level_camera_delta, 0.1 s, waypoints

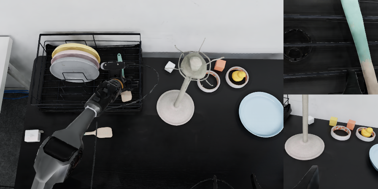R 263 814 16, -2 30 95, 99 -12 6, 100. L -70 1004 394, 19 86 48, 98 -19 -6, 42. Camera 1052, 0 95 32, 100 0 0

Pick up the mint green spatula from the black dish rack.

L496501501499499500499
